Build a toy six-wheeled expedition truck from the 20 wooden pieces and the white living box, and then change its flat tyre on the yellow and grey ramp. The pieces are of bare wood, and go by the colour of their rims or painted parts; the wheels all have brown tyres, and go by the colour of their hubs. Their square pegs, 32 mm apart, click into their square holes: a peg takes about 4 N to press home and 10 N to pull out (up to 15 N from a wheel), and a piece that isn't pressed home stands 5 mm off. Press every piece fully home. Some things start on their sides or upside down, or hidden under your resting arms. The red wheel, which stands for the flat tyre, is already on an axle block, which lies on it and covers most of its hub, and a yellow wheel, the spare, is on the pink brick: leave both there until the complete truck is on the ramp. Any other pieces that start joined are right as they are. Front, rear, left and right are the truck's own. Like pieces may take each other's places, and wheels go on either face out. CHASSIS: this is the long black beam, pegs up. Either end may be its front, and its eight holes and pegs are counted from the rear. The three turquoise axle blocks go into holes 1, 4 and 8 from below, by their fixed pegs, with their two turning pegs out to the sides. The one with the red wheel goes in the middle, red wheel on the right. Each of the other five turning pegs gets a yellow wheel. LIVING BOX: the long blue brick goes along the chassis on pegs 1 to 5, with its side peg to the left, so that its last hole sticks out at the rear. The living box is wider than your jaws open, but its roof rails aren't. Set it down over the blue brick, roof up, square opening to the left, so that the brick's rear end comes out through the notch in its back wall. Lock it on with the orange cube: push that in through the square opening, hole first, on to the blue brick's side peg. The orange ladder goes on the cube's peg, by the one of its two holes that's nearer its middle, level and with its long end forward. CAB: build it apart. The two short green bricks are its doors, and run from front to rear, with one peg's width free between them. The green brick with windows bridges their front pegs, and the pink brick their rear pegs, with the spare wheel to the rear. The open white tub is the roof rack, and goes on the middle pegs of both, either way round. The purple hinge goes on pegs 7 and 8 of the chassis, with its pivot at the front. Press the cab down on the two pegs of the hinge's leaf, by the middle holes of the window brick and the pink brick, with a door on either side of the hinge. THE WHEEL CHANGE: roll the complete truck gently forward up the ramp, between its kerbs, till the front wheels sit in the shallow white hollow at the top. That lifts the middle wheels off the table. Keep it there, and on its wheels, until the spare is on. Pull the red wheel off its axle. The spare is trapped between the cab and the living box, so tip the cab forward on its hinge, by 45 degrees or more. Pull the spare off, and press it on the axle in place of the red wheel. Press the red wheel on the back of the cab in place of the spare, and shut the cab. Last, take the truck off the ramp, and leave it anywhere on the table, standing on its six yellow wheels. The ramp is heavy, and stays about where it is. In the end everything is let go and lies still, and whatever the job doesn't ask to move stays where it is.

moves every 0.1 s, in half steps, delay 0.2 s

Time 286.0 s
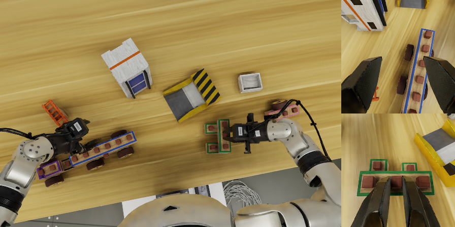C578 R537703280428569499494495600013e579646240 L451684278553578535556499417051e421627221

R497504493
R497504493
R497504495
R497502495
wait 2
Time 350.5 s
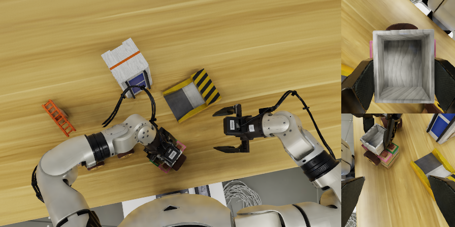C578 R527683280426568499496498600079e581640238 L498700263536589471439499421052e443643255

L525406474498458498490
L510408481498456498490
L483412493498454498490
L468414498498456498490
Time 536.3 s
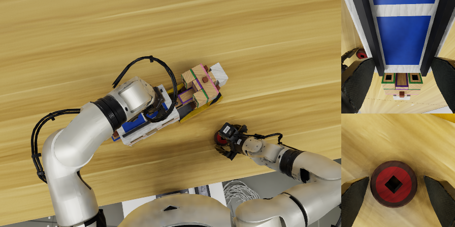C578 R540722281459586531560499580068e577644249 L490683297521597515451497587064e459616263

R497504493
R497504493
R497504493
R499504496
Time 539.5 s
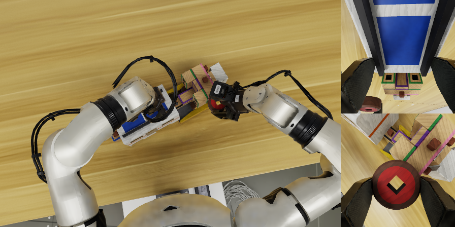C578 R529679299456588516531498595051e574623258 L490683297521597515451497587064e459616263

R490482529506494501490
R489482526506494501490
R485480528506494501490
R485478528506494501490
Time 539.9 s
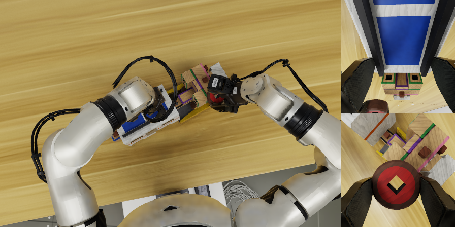C578 R528678302457589514527498596051e571624261 L490683297521597515451497587064e459616263

R489480524506496501490
R492484519506498503490
R493484515506498503490
R490484512507498503490
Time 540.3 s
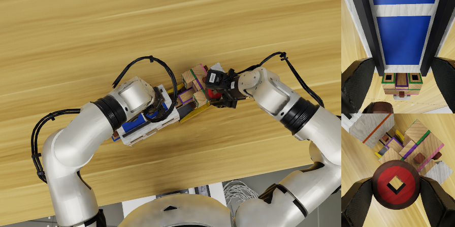C578 R527677304457589513524497597051e570624263 L490683297521597515451497587064e459616263

R491484513506500503490
R490484512506500503490
R492486511506500503490
R495490507
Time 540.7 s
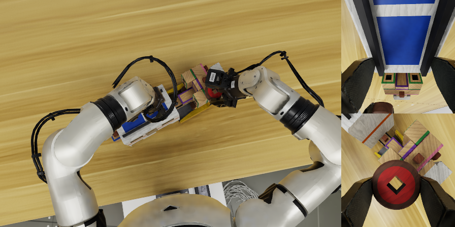C578 R527677305457589514524497597051e570624263 L490683297521597515451497587064e459616263

R497494504
R498496502
hold
hold
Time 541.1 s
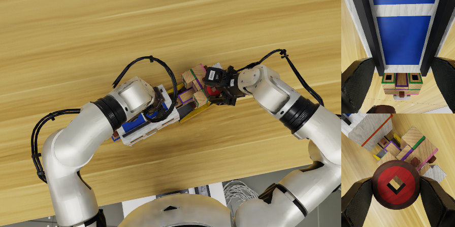C578 R526676306456589515524495597051e569624263 L490683297521597515451497587064e459616263

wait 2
R493504517
R486506532
R492506529
R497510528
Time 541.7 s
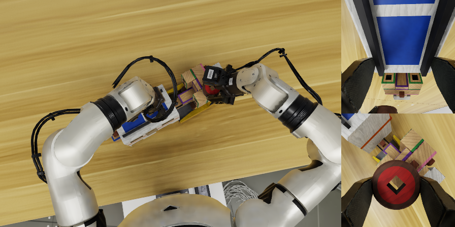C578 R524675309455588515524495597051e568624265 L490683297521597515451497587064e459616263

R495510527502500500490
R491510527
R498506520
R498512512
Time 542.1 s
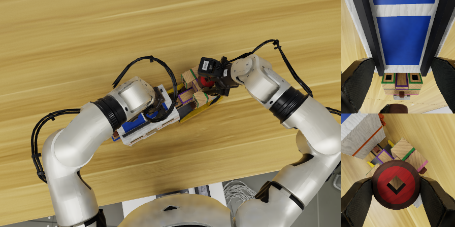C578 R522677313454588516524495597051e564626268 L490683297521597515451497587064e459616263

R500514510
R498516510
R501514506
R502516502
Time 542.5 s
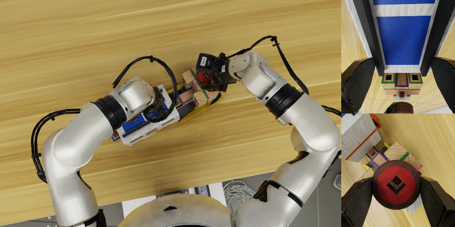C578 R521678315454587517524494597051e563627269 L490683297521597515451497587064e459616263

R504520499
R504520499
R502514498
R502510500
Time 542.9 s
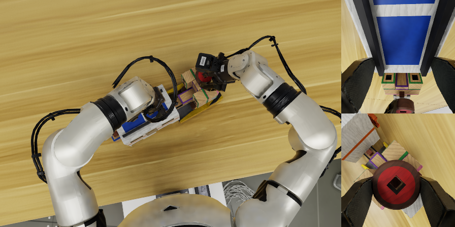C578 R521680316454587516524495597051e562628270 L490683297521597515451497587064e459616263

R502508498
R502508498
R503508496
R503508496
R500506498
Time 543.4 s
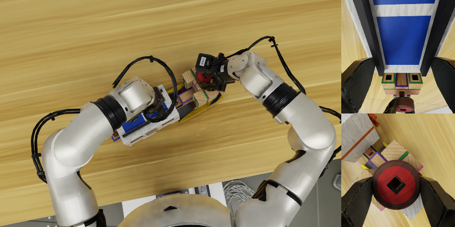C578 R521680316454588516524495597051e562628270 L490683297521597515451497587064e459616263

hold
hold
hold
hold
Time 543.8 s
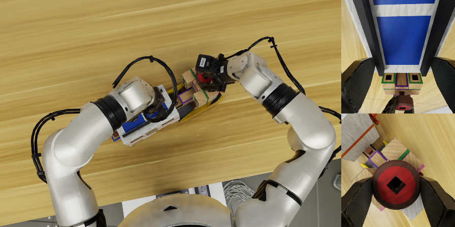C578 R522681316455588516524495597051e562628270 L490683297521597515451497587064e459616263

R500498498
R500498498
R502500498
R504504499
R502504500
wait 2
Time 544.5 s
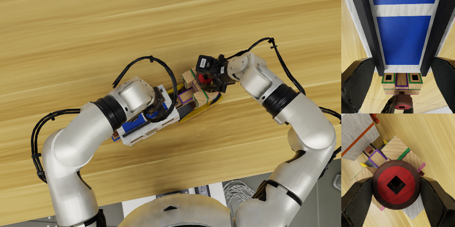C578 R522682315455588516524495597051e562628270 L490683297521597515451497587064e459616263

hold
R500502500500498500490
R500506498
R500508498
R500508498
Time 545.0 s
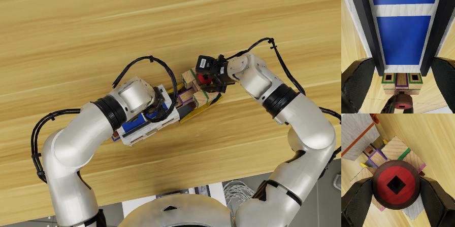C578 R522682316455588516523494597051e562629270 L490683297521597515451497587064e459616263

R500508500
R500510500
R500508498
R500504498
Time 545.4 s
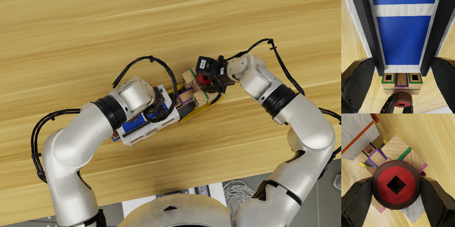C578 R522683315455588516523495597051e562629270 L490683297521597515451497587064e459616263

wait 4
R502510498
R504520499
R505524497496500497490
R507526493495502495490
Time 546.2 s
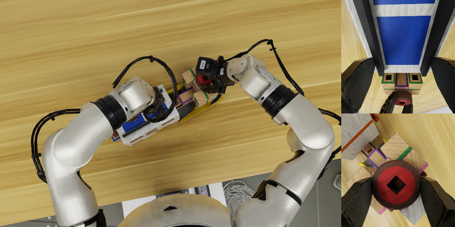C578 R522684316455588516523494597051e562630270 L490683297521597515451497587064e459616263

R507524493495502495490
R507524493497502495490
R507522493497502495490
R503510496499500496490
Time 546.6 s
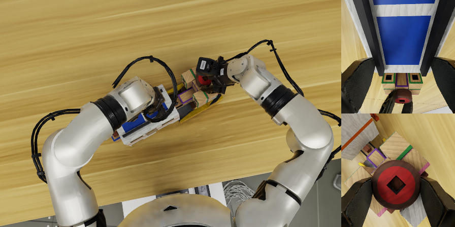C578 R522685316454587515523495597051e562630270 L490683297521597515451497587064e459616263

R498500500500500498490
hold
hold
hold
hold
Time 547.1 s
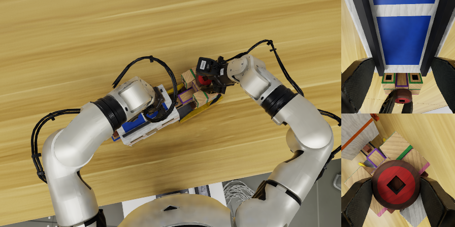C578 R522685316454587515523495597051e562630270 L490683297521597515451497587064e459616263

R500502500500500498521
R500502500500500498521
R500502500500500500517
R499504494
R499502494
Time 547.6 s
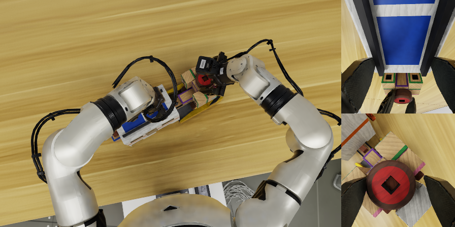C578 R522685317455588518524493597070e562630270 L490683297521597515451497587064e459616263

R501502496
R501502496
hold
hold
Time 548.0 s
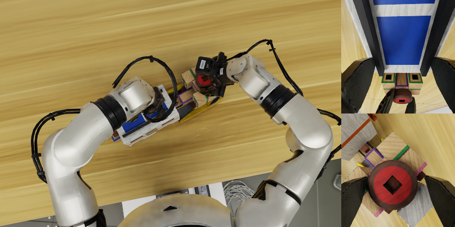C578 R522685316455588517523494597070e562630270 L490683297521597515451497587064e459616263

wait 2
R502480500
R502456500
R501434504503494496500
R498420510505488495500
R508440514505478487500
R517466516504470480500
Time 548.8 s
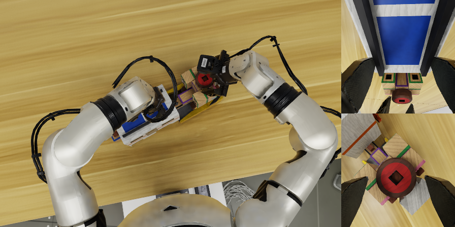C578 R522678315456589513521496598071e562627270 L490683297521597515451497587064e459616263

R521482518506464477500
R521486518506460477500
R521490520506460477500
R520494522508460477500
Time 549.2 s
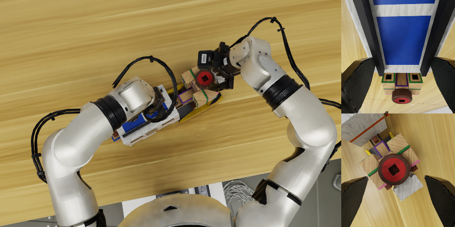C578 R525674316466594504499496600071e559623272 L490683297521597515451497587064e459616263

R521500520509460475500
R521502520509460475500
R521506520506462477500
R519506520508466479500
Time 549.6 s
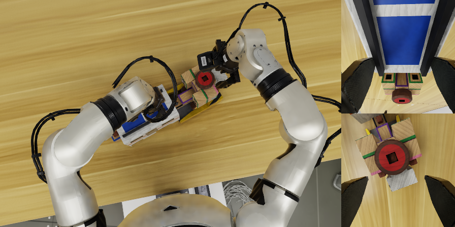C578 R528676317479598498475497597071e555624274 L490683297521597515451497587064e459616263

R515504519507472485500
R511504514506478489500
R510504514506482491500
R508504512506484491500
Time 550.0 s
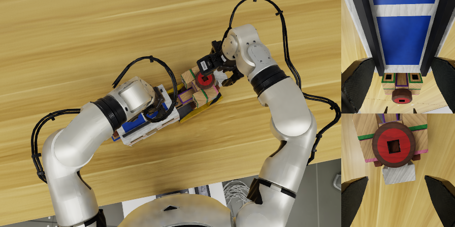C578 R530679319489599496458499591071e551625275 L490683297521597515451497587064e459616263

R508504514504484491500
R508504514504484491500
R506500511505488493500
R506494509505494495500
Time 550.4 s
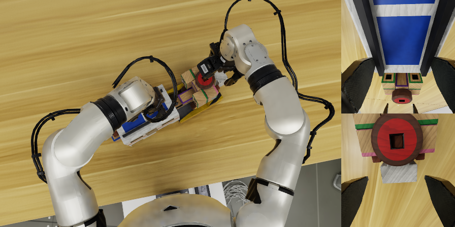C578 R531681320494600495451501587071e550626276 L490683297521597515451497587064e459616263

R500492508504496499500
R500490510
R498490510
R498490508
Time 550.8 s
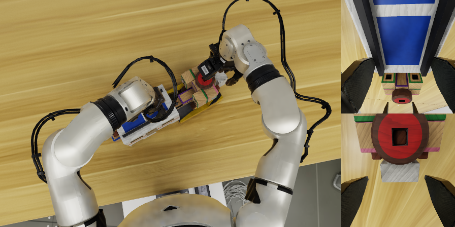C578 R532682320497600495448503586071e549627276 L490683297521597515451497587064e459616263

R497490507
R499492506
R499496504
hold
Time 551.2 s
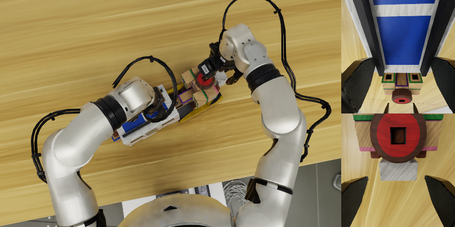C578 R532681321497600496448502585071e548627276 L490683297521597515451497587064e459616263

hold
hold
R500512502502500498495
R502524502504500499495
R502530500
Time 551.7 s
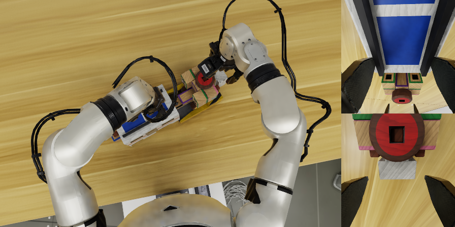C578 R532681321497600497447501585069e548627276 L490683297521597515451497587064e459616263

R502528498
R502524500
R502520498
R504520499
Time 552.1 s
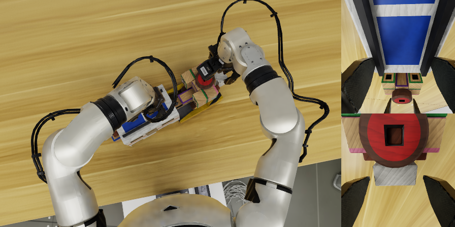C578 R532685321497600499447500585067e548628276 L490683297521597515451497587064e459616263

R505520497
R505520497
R503514496
R502510498
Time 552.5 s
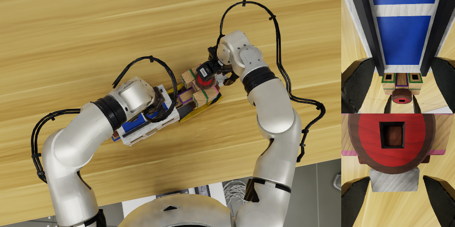C578 R532688321497600499447499585067e547630276 L490683297521597515451497587064e459616263

R502506498
R503506496
R503506496
R503506496
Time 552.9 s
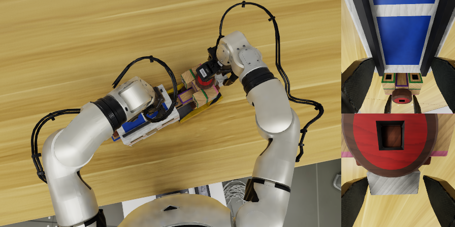C578 R532688322497600499447499585067e547631276 L490683297521597515451497587064e459616263

R504504499
hold
hold
hold
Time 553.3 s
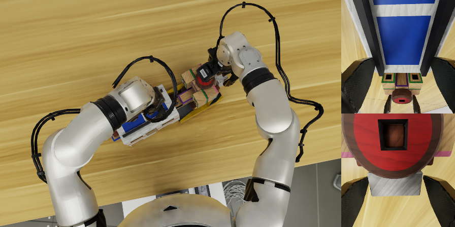C578 R532689321497600499448500585067e547631276 L490683297521597515451497587064e459616263

hold
R500500500500500500495
R500500500500500500495
R500500498500500500495
R500500500500500500495
R500500500500500500495
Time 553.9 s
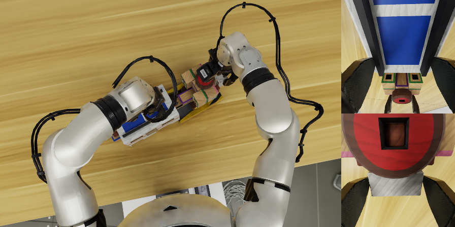C578 R532689321497600498447500585061e547631276 L490683297521597515451497587064e459616263

R502500500500502500495
R500500500500502500495
R500500500500500500495
R500500500500500500495
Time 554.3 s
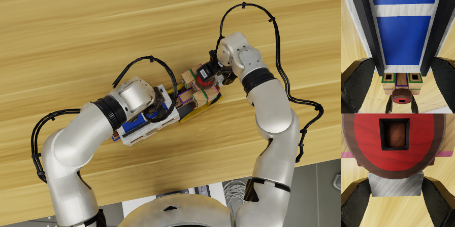C578 R532689321497600498447500585055e547631276 L490683297521597515451497587064e459616263

R500500500500500500495
R500500500500500500495
R500500500500500500495
R500500500500500500508
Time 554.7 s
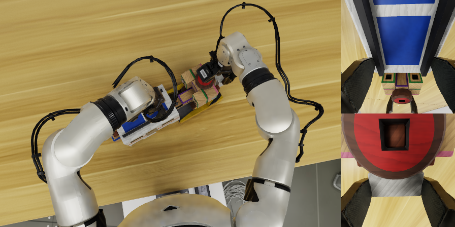C578 R532689321498600498448500585052e547631276 L490683297521597515451497587064e459616263

hold
hold
hold
R485484491494500509500
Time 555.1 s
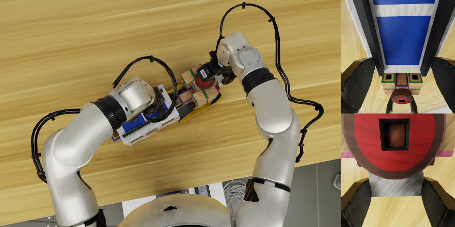C578 R532689321498600498448500585052e547631276 L490683297521597515451497587064e459616263

R470470484488500518500
R454460475485500526500
R446460471485498528500
R441466470486498528500
R437472468484498530500
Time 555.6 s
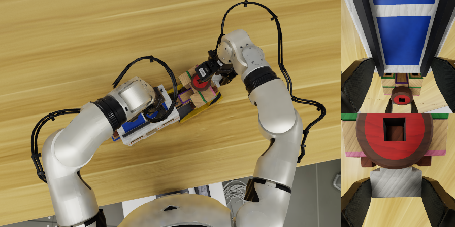C578 R528685319489599493449500586052e548630276 L490683297521597515451497587064e459616263

R433482465484498530500
R432490462484496530500
R432502462484498530500
R436510463482498529500
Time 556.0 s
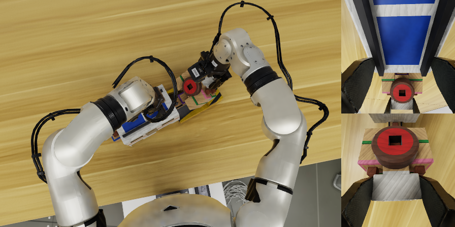C578 R518681313473595485448499586052e549629276 L490683297521597515451497587064e459616263

R454510475488498520500
R463512479489498516500
R467516481491500517500
R465518481490500519500
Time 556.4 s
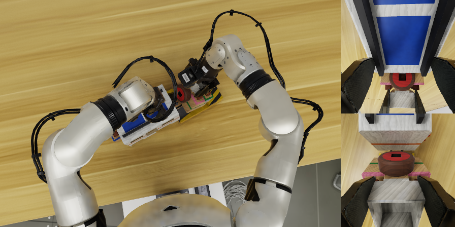C578 R510683309462590477447499585052e549632276 L490683297521597515451497587064e459616263

R480512488494500511500
R485512491494502509500
R487512491494502509500
R485516491494502509500
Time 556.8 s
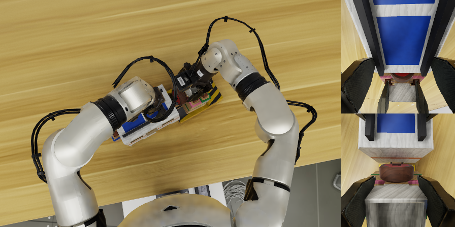C578 R506685306455585474447498585052e548634276 L490683297521597515451497587064e459616263

R489512494495502505500e494502501
R491514494495502505500e494502501
R493516495495502505500
R491516494497502507500
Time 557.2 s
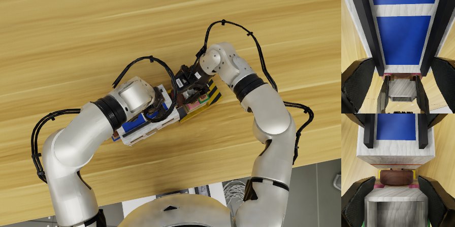C578 R504686305452583471447498585052e547635276 L490683297521597515451497587064e459616263

R494514497497502506500
R498510498
R502506500
R504506501
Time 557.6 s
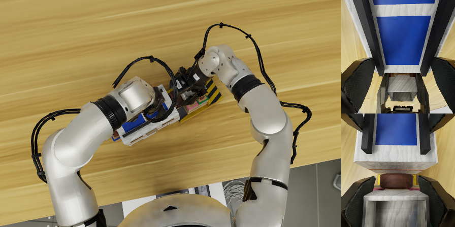C578 R502688304449580469446498584052e546636276 L490683297521597515451497587064e459616263

R504506501
R504504501
R504504501
R504504501
R504504501
R504504501
R504504501
R504504501
R504504501
R504504501
R500508500501502494500
R498514498504502491500
R498514498504502491500
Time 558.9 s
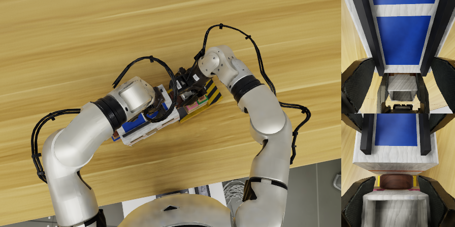C578 R502688304448580470447498585052e546637276 L490683297521597515451497587064e459616263

R500508498503500494500
R500506498
R498504498
R498504498
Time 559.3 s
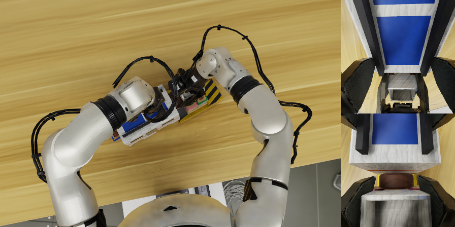C578 R502689304450582472448498585052e546636276 L490683297521597515451497587064e459616263

R498504498
R500504498
R498504498
R498504498
R500504498
R498504498
R498504498
R498504498
R500504498
R498504498500500498521
R498504498500500498521
R495496495500498500512
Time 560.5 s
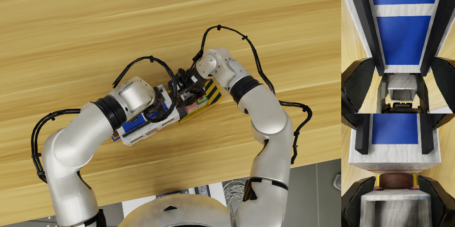C578 R502690304451583472448498586056e546636276 L490683297521597515451497587064e459616263

R496496499
R496496499
R498496502
R498496502
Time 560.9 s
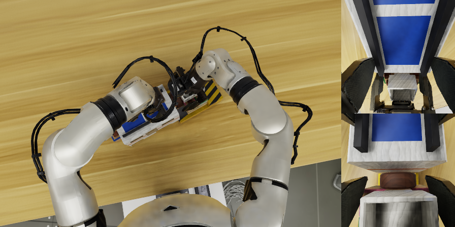C578 R502691304452583472448499586072e546636276 L490683297521597515451497587064e459616263

R500496502
R500496502
hold
hold
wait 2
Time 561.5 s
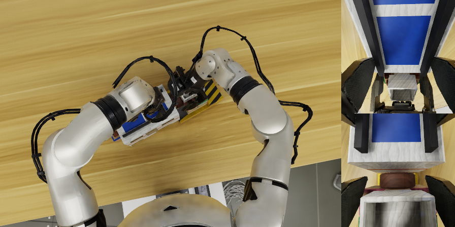C578 R502690304452583472448499585072e547635276 L490683297521597515451497587064e459616263

R500472500
R500444500
R503428494497502504500
R503430486494504509500
R517460473490514519500 L483500493
R530488461489522526500 L468498486502500498490
